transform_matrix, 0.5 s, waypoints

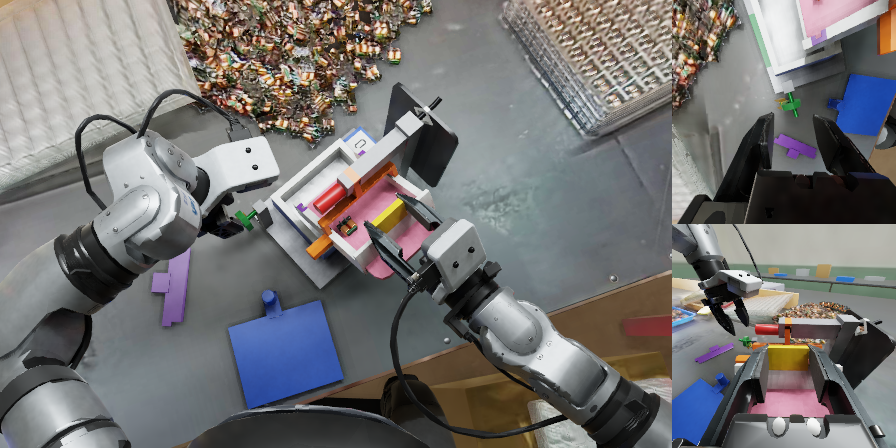R 280 -50 168, 72 68 -13, 69 -72 3, 40. L 299 129 112, 9 -24 -97, -92 -40 1, 42. Camera 107 3 718, 28 0 -96, 2 -100 0
right matrix: 0.074 0.689 0.721 0.280 0.107 -0.724 0.681 -0.050 0.991 0.027 -0.128 0.168; gripper: 0.040
left matrix: 0.389 -0.917 0.090 0.299 -0.885 -0.399 -0.240 0.129 0.256 0.014 -0.967 0.112; gripper: 0.042

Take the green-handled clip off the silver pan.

right matrix: 0.276 0.687 0.672 0.284 0.281 -0.727 0.627 -0.047 0.919 0.016 -0.394 0.182; gripper: 0.000
left matrix: 0.300 -0.935 0.188 0.290 -0.583 -0.336 -0.740 0.132 0.755 0.112 -0.646 0.142
